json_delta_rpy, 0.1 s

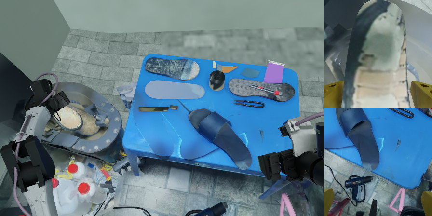R 300 -267 422, 47 13 -87, 27 -96 0, 93. L 596 549 106, 45 36 -82, 59 -81 -2, 67. Camera 151 -8 1030, 41 8 -91, 3 -100 -7

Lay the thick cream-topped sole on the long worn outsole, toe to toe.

{"right": {"grip": 1.00}, "left": {"position": {"x": 0.2, "y": -4.1, "z": -4.8}, "rotation": {"roll": -0.8, "pitch": -0.6, "yaw": 2.5}, "grip": 0.40}}
